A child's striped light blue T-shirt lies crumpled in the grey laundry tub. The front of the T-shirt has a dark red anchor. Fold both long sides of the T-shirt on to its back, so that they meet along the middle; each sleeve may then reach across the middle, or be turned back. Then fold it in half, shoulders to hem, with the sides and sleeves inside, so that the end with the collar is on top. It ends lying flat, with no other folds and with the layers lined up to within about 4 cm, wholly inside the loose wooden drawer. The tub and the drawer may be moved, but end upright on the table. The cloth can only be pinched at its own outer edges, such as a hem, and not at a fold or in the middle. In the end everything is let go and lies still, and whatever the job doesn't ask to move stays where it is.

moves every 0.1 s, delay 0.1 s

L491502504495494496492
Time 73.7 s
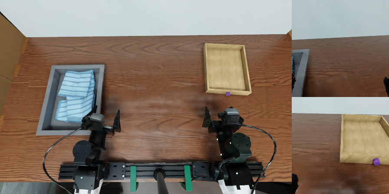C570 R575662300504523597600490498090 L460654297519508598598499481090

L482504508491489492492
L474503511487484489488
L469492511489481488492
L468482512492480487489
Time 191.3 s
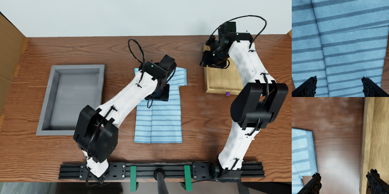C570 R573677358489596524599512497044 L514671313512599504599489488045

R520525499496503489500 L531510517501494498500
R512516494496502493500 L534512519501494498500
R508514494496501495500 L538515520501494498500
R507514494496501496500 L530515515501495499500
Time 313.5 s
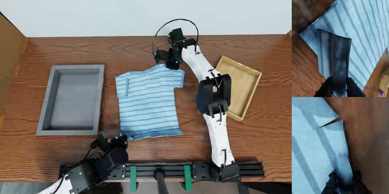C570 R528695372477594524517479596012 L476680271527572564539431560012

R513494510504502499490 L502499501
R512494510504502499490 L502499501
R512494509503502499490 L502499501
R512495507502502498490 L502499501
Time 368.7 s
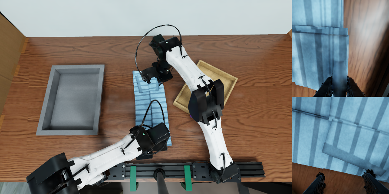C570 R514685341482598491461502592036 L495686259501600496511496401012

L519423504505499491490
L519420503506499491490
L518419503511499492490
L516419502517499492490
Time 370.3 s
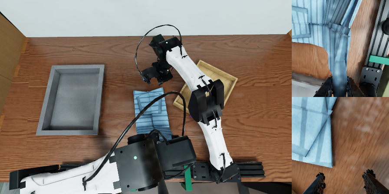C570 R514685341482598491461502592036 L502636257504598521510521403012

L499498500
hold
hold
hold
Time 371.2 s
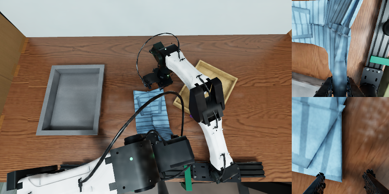C570 R515695337484598487462506592036 L502635258505597522511521403012

R495491495504502501500
R495495500504501501500
R497495500503501501500
R498497499
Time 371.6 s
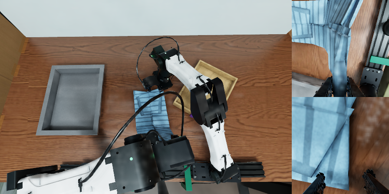C570 R515696335484598488463505593036 L502635258505597522511521403012

R498498499
R498499499
R498501497
R500503495
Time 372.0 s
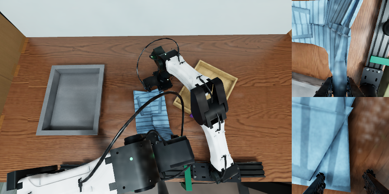C570 R515697336483598490463503593036 L502635258505597522511521403012

R501506493
R501507493
R501507493
R501507493
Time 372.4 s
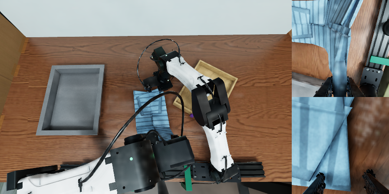C570 R515697336482598492463501593036 L502635258505597522511521403012

R501507493498501499464
R501507494499501499464
R501508493498501499488
R501507494498501499489
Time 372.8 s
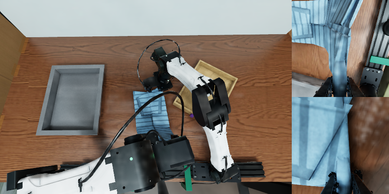C570 R515697336482598492463500593012 L502635258505597522511521403012

R500507494498500499488
R500507494
R500506494
R501506495
R500506495
R500506495
R500506495
R500506494
R500506495
R500506494
R500491494
R500476495
R499462497
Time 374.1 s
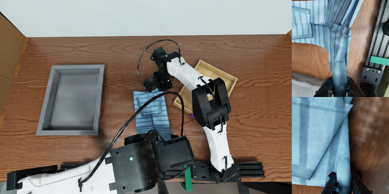C570 R516697334483598490463503593012 L502635258505597522511521403012

R494461507504500501490
R493454511506500502490
R494447508506500502490 L500500500499500500490
R493440510507500503490
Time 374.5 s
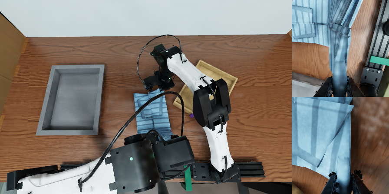C570 R517689332485598485464509593012 L502635258505597522511521403012

R493449510507500503490
R496449510509501504490 L502500501498501500490
R501448508510502504490 L503501503497502500490
R505441508511502504490 L504501505496502500490
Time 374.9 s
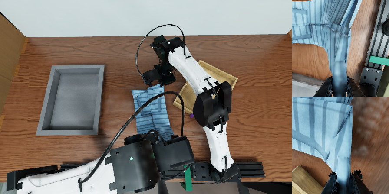C570 R516678333485598487463507593012 L502635257506598521510520403012

R504444510511502504490 L505501505496502500490
R509442512513503507490 L509501507498503497490
R517444513512505508490 L511500509499504493490
R523442513512506510490 L512500510500505491490
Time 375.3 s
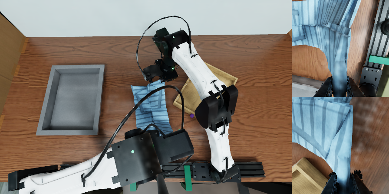C570 R517667334482598492464501593012 L503636259507598518509518402012

R526442513510506516490 L509502510500506494490
R524443511508506522490 L508504510499507496490
R527446510508506520490 L511505513499508502490
R528450508508506516490 L513506515499508506490
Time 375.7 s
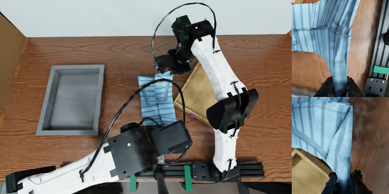C570 R527656339471596501474492596012 L507636263515597518506518402012

R527453508509505512490 L517505518499509509490
R516460505509503509490 L512501513500506506490
R520463507510504507490 L513498516500507502490
R527464508511505505490 L515496520501508500490
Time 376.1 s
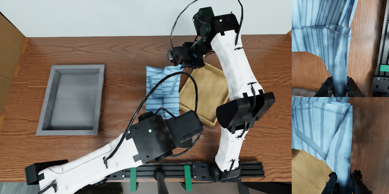C570 R537649342464593505481487597012 L511638267508598516498516401012

R537464511512507503490 L518498524501509500490
R529467509511506503490 L515500517500508501490
R529471510510506502490 L517500518500508500490
R531474511510506502490 L520498521500509498490
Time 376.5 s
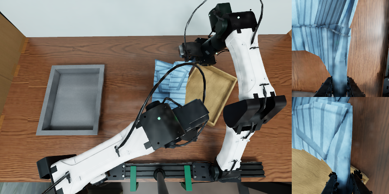C570 R547646344464593511489484598012 L515638273508598516490517402012

R539475514510508502490 L522498525499510499490
R532477511509506502490 L518499520499508499490
R531478512510506502490 L518500520500509499490
R532481512510506502490 L519500521500510499490
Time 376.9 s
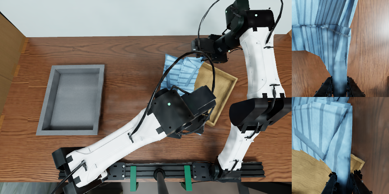C570 R558644348465592517497480598011 L520638280510598515483517403012

R539482514510508502490 L522500525500510499490
R531483509508506502490 L516502519500508500490
R530485509508506501490 L516503520501509500490
R532485512509506501490 L518501522502510499490
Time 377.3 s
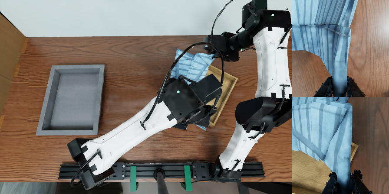C570 R570644351467591524506476597011 L526638286512598515475518405012

R539486513510508500490 L522502527503510498490
R532487510508506500490 L516503521502508499490
R531489509508507497490 L518503522503508498490
R534490511508507493490 L522502526505509497490
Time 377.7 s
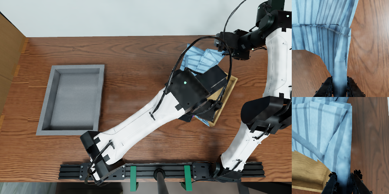C570 R581643354471590532513470595011 L531639293513598517467521408012

R541492511507509491490 L524503530505510497490
R547494508505511489490 L525505532507511497490
R550494510506512488490 L525506534508511496490
R546494510505511488490 L522504530508510496490
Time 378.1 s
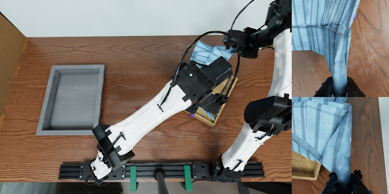C570 R592642357481590540518463591011 L539639301519596522460528413012

R545494511506511486490 L521512530507510497490
R545493514508511484490 L522520531505510498490
R537493510506509487490 L517521525503508500490
R527495503503507490490 L511531518498505502490
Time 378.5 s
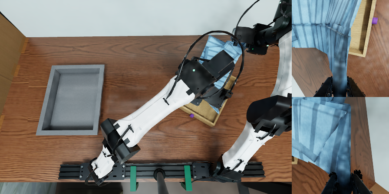C570 R605641362497588548520454586012 L546643310525593527453536419012

R521491504505505492490 L509535513496503502490
R518490506506504492490 L508541512494502502490
R514490502504503494490 L504539508493502503490
R512485501506502494490 L502546506491501505490
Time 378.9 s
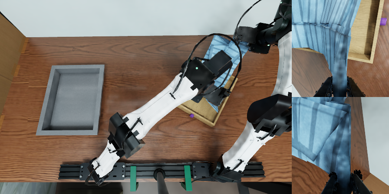C570 R610642365506586550520449584012 L549651314525594524450534420012

R511482502509502493490 L503548506491501505490
R510480500510502492490 L503551507490501505490
R508473496512502491490 L503554507490500505490
R505467494514502490490 L504552508491500504490
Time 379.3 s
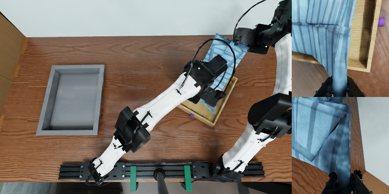C570 R612644368510583555518444581012 L549665315519597516447524418012

R503470493511502493490 L504534507494500502490
R503472493507502494490 L505532507496500500490
R503474495506502494490 L506533508497500499490
R500478494505503494490 L504542508495500501490
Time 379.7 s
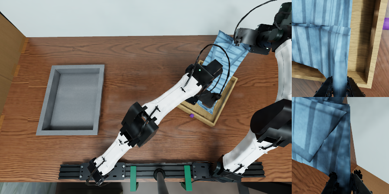C570 R613641367515578561516437576012 L551676317516598511447518417012

R497479491505503494490 L498555504491500505490
R492487486505502495490 L498547503493500504490
R490493484505502497490 L500527504496500501490
R490497482504502498490 L502509505
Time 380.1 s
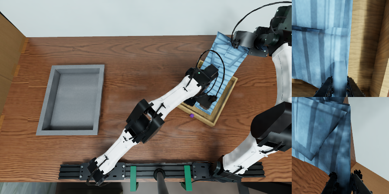C570 R612642365519576562514436575012 L551689318512599505446511416012

R493492488504502498490 L501506504
R494491490504502499490 L501506504
R494489492505501499490 L501507504
R494490491505501499490 L501507504
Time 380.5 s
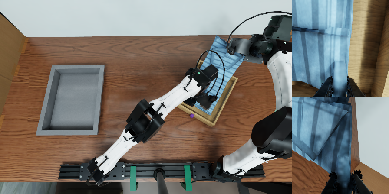C570 R610647361519577561514436576012 L551689318512599505446511416012

R493489492505501499490 L500507504
R494488493504501499490 L500508503
R494488494504501499490 L500507502
R495488494505501498490 L500505501
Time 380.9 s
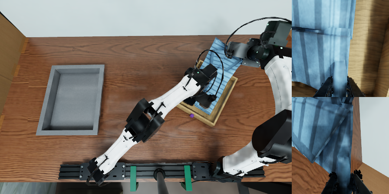C570 R609649358519577561514436576012 L551690318513599504447511416012

R495488494505502498490
R496486495504502499490
R497484498504501499490
R498483499505501499490
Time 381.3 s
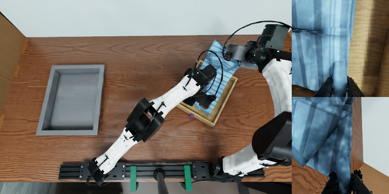C570 R608650357520577561514436576012 L551691318513599504447510416012

R498483499505501499490
R499483499504501499490
R498483499504501499490
R498484499504501499490
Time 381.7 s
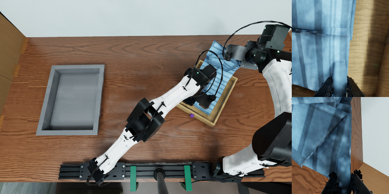C570 R608650357520576562514435575012 L551691319513599504447510416012

R499489500503501499490
R500495500
hold
hold
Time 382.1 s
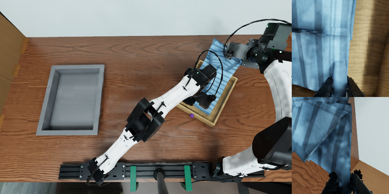C570 R607646357521574564514433573012 L551691319513599504447510416012

hold
hold
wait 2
L500500500500500500516
L500500500500500500516
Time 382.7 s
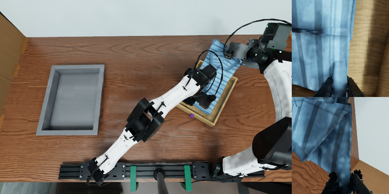C570 R607646357521574564514433573012 L551691319513599504447511416013

L500500500500500500512
hold
hold
hold
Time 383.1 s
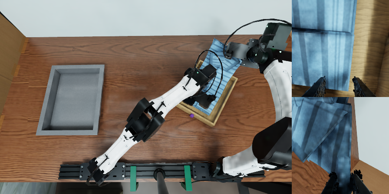C570 R607646357521574564514433573012 L551691319513599504447511416026

L500485500501498499500
L500470500502496498500
L500457500502494498500
R500501499504500498490 L500447500504492495500
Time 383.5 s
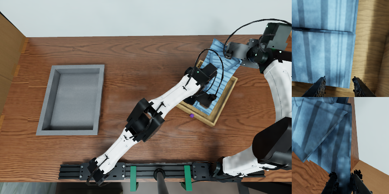C570 R607646357521574564514433573012 L551688319513599504447511416026

R499501497509500495490 L502443501506491493500
R498501492510500494490 L499443499506491493500
R497498490511500492490 L491440495504491495500
R498496491512500491490 L483440491503491497500
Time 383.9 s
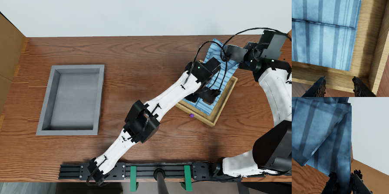C570 R607647357524565572511424564012 L551677319516598508454515412026

R499498491510500491490 L480444491502491499500
R499500491509500491490 L472456489500491502500
R500500491510500490490 L464467488497491504500
R500500492509500490490 L460476486496491506500
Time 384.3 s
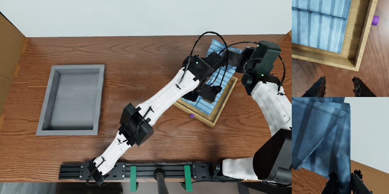C570 R606646356529550582504414551012 L545664315515599507460513409026

R498501489509500490490 L457481483496491507500
R496501487509501490490 L456485481496491507500
R495501484509502490490 L455486479496491506500
R491503478509503490490 L454485479498491505500
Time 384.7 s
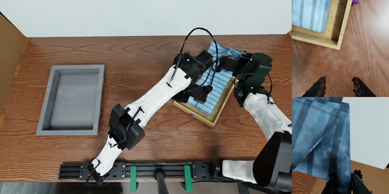C570 R605646353533534588495407538012 L532661311507600502466504406026

R488505473509503490490 L454485480499491503500
R486507469508504490490 L456485481500492502500
R485510467504505493490 L456486481500492502500
R484513465501506495490 L456488480500492502500
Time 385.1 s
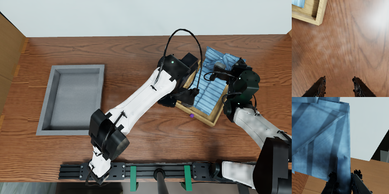C570 R599647345536519591487404525012 L518658304503600499474500404026

R484512464501507496490 L457490480500492502500
R485512464501507498490 L457490480501492502500
R487516464500508499490 L456491480501492502500
R488517465501508500490 L456492480500492503500
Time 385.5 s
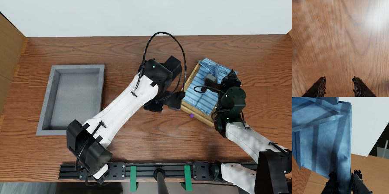C570 R590652334539516591485404524012 L505655298501600498481498402026

R489521467499509502490 L470494486500494502500
R490525468496510504490 L483497491500497502500
R492523471497510505490 L491500492
R494525472494511507490 L492501492
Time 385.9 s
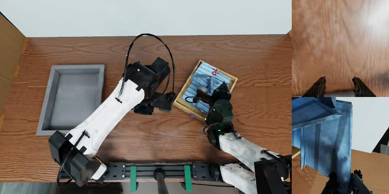C570 R583659324542519589487405527012 L498653296502600499486499401026

R494529471491512510490 L492500492
R495522476494511510490 L492500492
R496516480498511512490 L494499494
R496516483498511511490 L496498496
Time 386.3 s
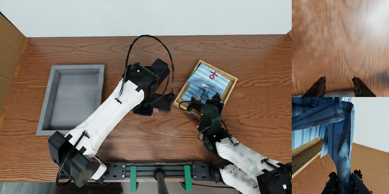C570 R579669315546534582494409541012 L497653295501600498486499401026

R495513487499510511490 L498499498
R495506494501508510490
R495506497501506509490
R494507497500504507490
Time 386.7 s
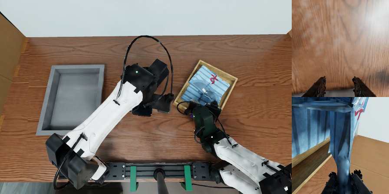C570 R578675309550542576506411545012 L496653295500600499487499401026

R494508498498503506490
R495508498497502505490
R495509499496502504490
R494510498496501504490
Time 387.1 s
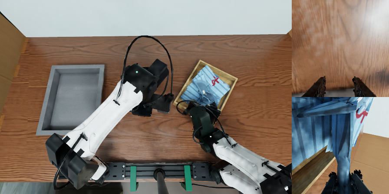C570 R577677307550545574513412545012 L496653295500600499487499401026

R494511498496501504490
R495508500497501503490
R496505502498500502490
R495502504
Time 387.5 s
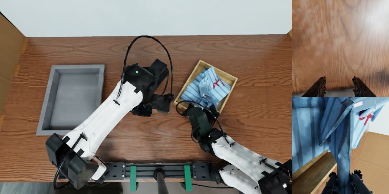C570 R577680306550548572515413547012 L496653295500600499487499401026

R495501504
R496501504
R496500504
R496500504
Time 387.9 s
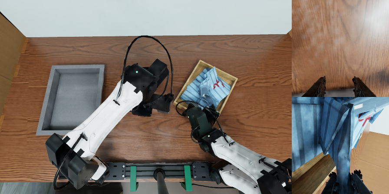C570 R577680306550549572516413548012 L496653295500600499487499401026

R497500503
R498500502
hold
hold
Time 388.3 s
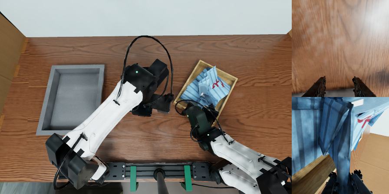C570 R576680307549549572516414548012 L496653295500600499487499401026

hold
hold
hold
hold
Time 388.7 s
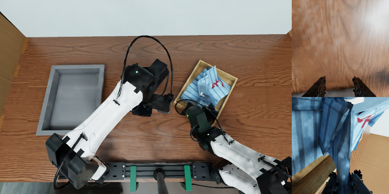C570 R575680307549549572516414548012 L496653295500600499487499401026

hold
hold
hold
hold
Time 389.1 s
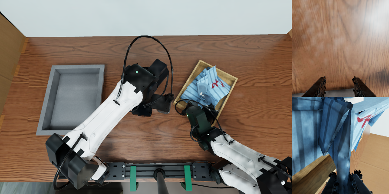C570 R575680307549549572516414548012 L496653295500600499487499401026

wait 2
L503502508497494495500
L507503515494488490500
L510505522491483485500
L515503526490481482500
L520500528491481480500
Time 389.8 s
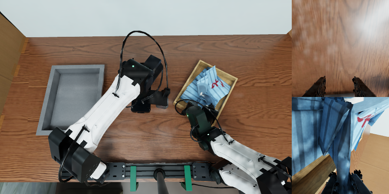C570 R575680307549549572516414548012 L495656298506599491498491400026

L522498529492481479500
L522498529492481479500
L521498528491480479500
L521499528491480479500
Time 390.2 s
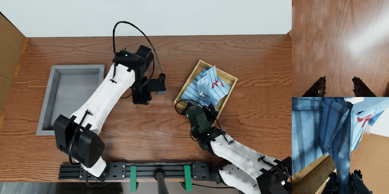C570 R575680307549549572516414548012 L499658305525596485516481403026

L522499528491480478500
L522498528491480478500
L522498527490480479500
L522500525489480479500
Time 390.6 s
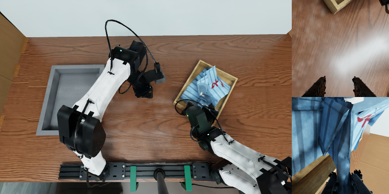C570 R575680307549549572516414548012 L503660313545588485531469410026

L522501523488479479500
L521504519486479479500
L519507516484480480500
L519509515483480480500
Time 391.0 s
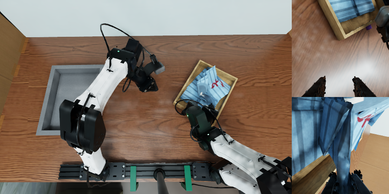C570 R575680307549549572516414548012 L510661321564577491541457420026

L519509514482480480500
L519508512481480480500
L519509511481480481500
L518510509480481481500
